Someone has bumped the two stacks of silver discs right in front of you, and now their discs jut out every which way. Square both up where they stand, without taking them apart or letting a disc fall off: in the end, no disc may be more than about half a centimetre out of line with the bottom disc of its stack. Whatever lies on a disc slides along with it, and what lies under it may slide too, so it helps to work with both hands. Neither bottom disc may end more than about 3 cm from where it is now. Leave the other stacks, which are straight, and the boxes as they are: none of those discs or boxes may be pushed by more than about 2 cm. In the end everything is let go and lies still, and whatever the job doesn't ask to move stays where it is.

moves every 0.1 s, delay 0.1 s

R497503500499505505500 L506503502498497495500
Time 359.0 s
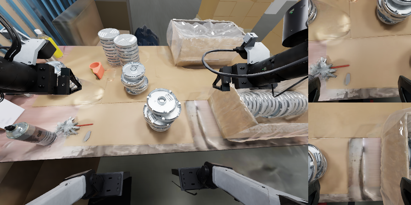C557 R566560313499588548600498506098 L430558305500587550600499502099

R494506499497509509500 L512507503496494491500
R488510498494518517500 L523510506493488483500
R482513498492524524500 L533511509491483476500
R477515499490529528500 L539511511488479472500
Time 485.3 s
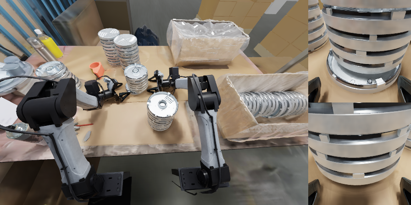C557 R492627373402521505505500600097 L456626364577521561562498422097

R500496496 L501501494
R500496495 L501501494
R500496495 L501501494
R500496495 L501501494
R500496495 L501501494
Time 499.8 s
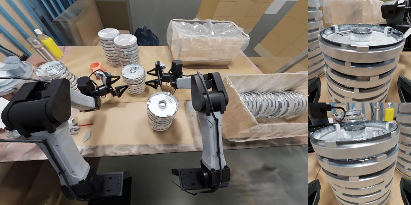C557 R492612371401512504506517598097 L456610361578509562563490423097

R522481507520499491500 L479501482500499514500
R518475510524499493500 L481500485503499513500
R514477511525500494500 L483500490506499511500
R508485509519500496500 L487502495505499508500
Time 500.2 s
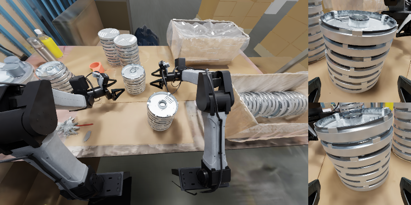C557 R499609371402520505507509599097 L451609355576519562564494423097

R503490506513500498500 L490504497503499505500
R497503501506499499500 L494508501501500502500
R494514496500498499500 L497512503499501501500
R494514496 L497511503
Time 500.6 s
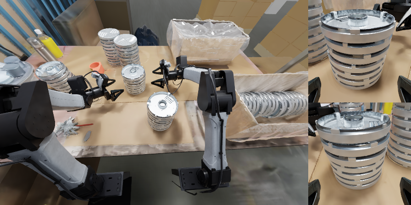C557 R500608372402521506506501600097 L451609355575520563564498423097

R496513497 L497511503
R497513498 L496510504
R497513498 L496510504
R497513498 L496510504
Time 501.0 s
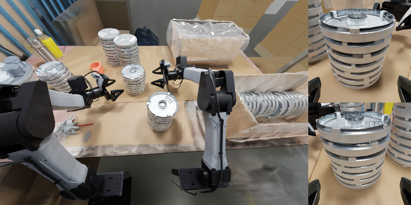C557 R500608372402521506506500600097 L451610355575521562564498423097

R497513498 L495510504
R497512498 L495510504
R497512498 L496510504
R497512498 L496510504
R497512498 L496510504
R497512498 L495510504
R497512498 L495510504
R497512498 L496509504
R493517500497500501500 L499514509500501497500
R490521501496500503500 L502519515502502494500
R488523499493500504500 L504522516500502491500
R488524496489500505500 L509523512497504488500
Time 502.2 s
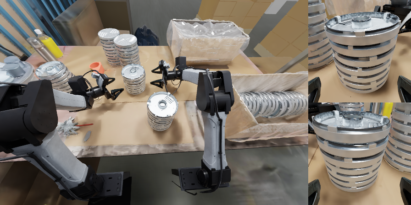C557 R497610374402518507506493600097 L450611359575514565565505424097

R489520494488499506500 L511511508499506488500
R490516493487499507500 L510504506500506489500
R490514490486497507500 L514508507496504491500
R490515487485497506500 L518513509493502493500
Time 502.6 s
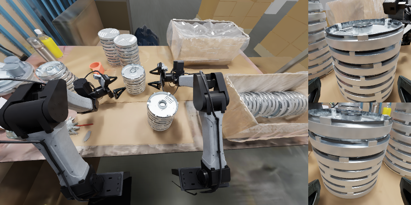C557 R494612375401511508507491599097 L454609361577503563563506423097

R490512486486496506500 L515517509493501496500
R491508486487495506500 L507517508495500497500
R487511487486497503500 L500517508496499498500
R482516488485498500500 L499518507496499499500
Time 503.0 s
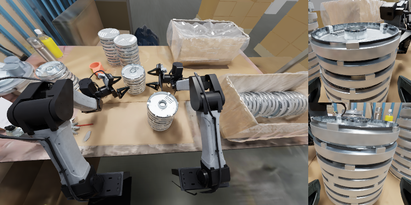C557 R491612372400504504504494600097 L458610362579503561561501421097

R485516491488499499500 L499516507496500499500
R491513495492500499500 L499515506497500499500
R501505502496502500500 L496512504497500500500
R506497508499504500500 L494511502497499500500
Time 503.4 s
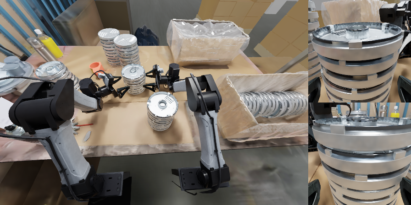C557 R486612370400504501501500600097 L458610362579503562562501421097

R505498507499503500500 L494510502
R503498506499503500500 L495509503
R503498506499503500500 L496509502
R503498506 L496509502
R503498505 L495509502
R503498505 L495509502
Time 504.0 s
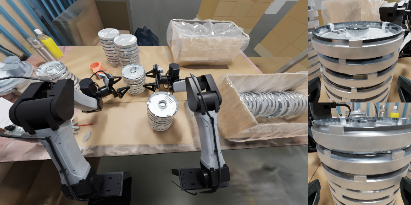C557 R486612370400504502502500600097 L459610362579503562562500421097

R503498505 L495509502
R503498504 L496509502
R503498504 L496509502
R503498504 L497509502
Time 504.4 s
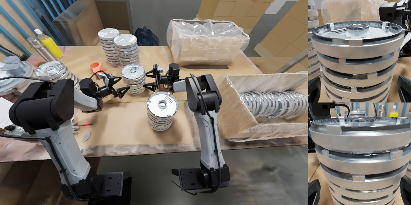C557 R486612370400505502502501600097 L459610362579503562562500421097

R503498504 L497508502
R503498504 L497509502
R503498504 L497509502
R503498503 L498508502
R503498503 L497509502
R501499502 L497508502
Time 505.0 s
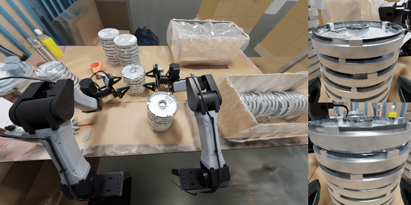C557 R487612371400505503503501600097 L459610362579503562562500421098

L497508502
L497508502
L497508502
L497508502
L498508502
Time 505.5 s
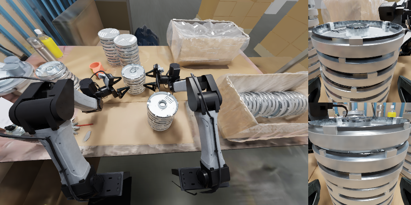C557 R487612371400505504504501600097 L459611362579504561562499421098

L498507502
L498506502
L498504502
L498504502
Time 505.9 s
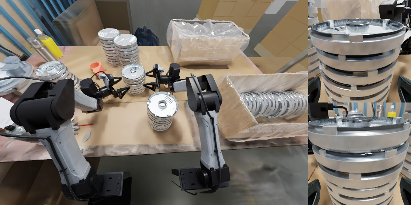C557 R487612371400504504504501600097 L458611362579504561562499421098

L498504502
L498504502
L498504502
L498504501
L498502501
L498501501
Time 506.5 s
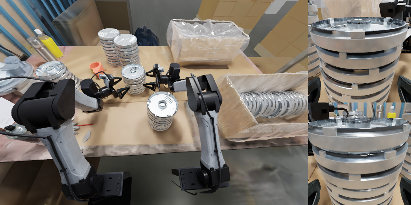C557 R487612371400504504504501600097 L458612363579504561562499421098

hold
hold
hold
R496500500 L502502503499497500500
R492501501500502500500 L506503507499495501500
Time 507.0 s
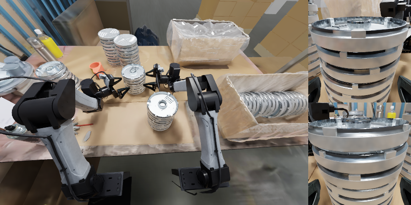C557 R487612371400504504504501600097 L458612363579504562562499421098

R489501499 L510502507499496501500
R487503497498500499500 L512501506499497501500
R486504492498497499500 L516500500500501500500
R485503488498495500500 L516498497501504500500
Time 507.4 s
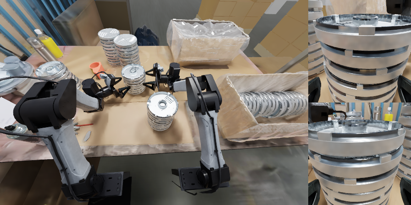C557 R486612372400504506506500600097 L459614365576506565565498424098

R486502488499495500500 L514498496501504500500
R486502489499496500500 L513497496501504500500
R480502481499492500500 L520497492501508500500
R473502472499487500500 L527496488501512500500
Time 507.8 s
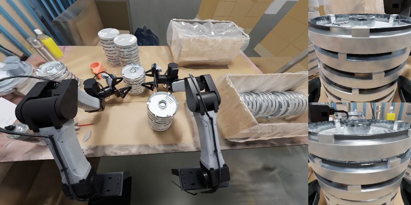C557 R484611371400504505505500600097 L461613365577506564564498423098

R475502473499488500495 L524496488501511500492
R479502474499488501495 L519496489501510499492
R481502474499488501486 L518496487501511499485
R483502473499487501487 L517496486501511499487
